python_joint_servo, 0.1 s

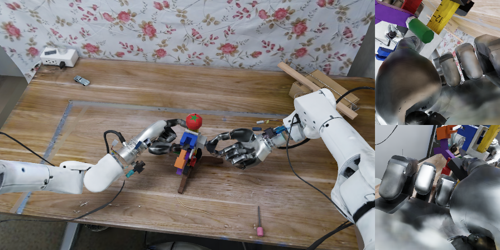R joints 3 -35 -64 -50 50 -77 68, 508 -74 168, 10 99 13, 40 -16 90, 11, tips 34 -148 240, 32 -169 241, 29 -143 144, 51 -138 138, 63 -148 117. L joints -11 44 125 -78 -29 -43 42, 525 -13 169, -6 -96 -26, 100 -6 2, 26, tips -42 152 229, -42 189 229, -14 157 133, 6 159 130, 23 168 117. Camera 36 -36 891, 60 4 -80, 6 -100 0
right.servo_j([0.054, -0.607, -1.122, -0.864, 0.875, -1.349, 1.195])
right.gripper.move(0.011)
right.move_thumb(0.034, -0.148, 0.240)
right.move_index(0.032, -0.169, 0.241)
right.move_middle(0.029, -0.143, 0.144)
right.move_ring(0.051, -0.138, 0.138)
right.move_little(0.063, -0.148, 0.117)
left.servo_j([-0.190, 0.776, 2.179, -1.368, -0.513, -0.743, 0.726])
left.gripper.move(0.026)
left.move_thumb(-0.042, 0.152, 0.229)
left.move_index(-0.042, 0.189, 0.229)
left.move_middle(-0.014, 0.157, 0.133)
left.move_ring(0.006, 0.159, 0.130)
left.move_little(0.023, 0.168, 0.117)

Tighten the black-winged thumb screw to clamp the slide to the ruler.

right.servo_j([0.098, -0.603, -1.199, -0.841, 0.926, -1.332, 1.189])
right.gripper.move(0.000)
left.servo_j([-0.191, 0.775, 2.177, -1.371, -0.511, -0.736, 0.735])
left.gripper.move(0.000)
left.move_thumb(-0.043, 0.151, 0.229)
